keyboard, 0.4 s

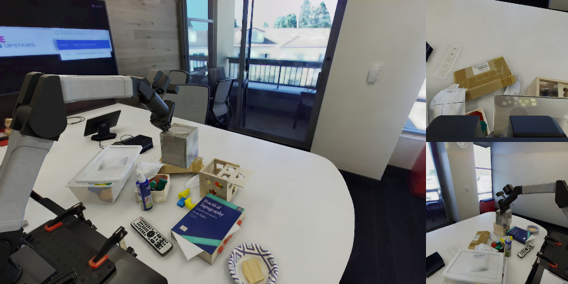R -180 323 753, 21 70 68, 95 2 -31, 4. Camera 654, 0 44 90, 100 0 0

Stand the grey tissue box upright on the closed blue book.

> d35 f12 s27 e4 x4
